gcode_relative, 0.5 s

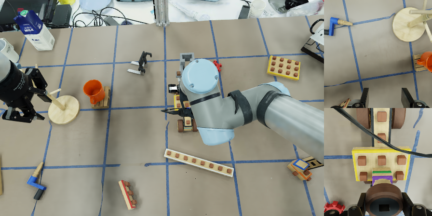R 549 -84 135, 39 2 -92, -1 100 2, 51. L 417 322 309, 0 0 -100, 99 -17 0, 49. Camera 177 -20 802, 42 4 -91, -2 -100 -5

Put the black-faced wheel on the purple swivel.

T1 G91 G1 X-0.1 Y0.1 Z-5.2 A0.1 B0.2 C-1.0 S11.2
T2 G91 G1 X0.0 Y0.0 Z0.0 A0.0 B0.0 C0.0 S49.3
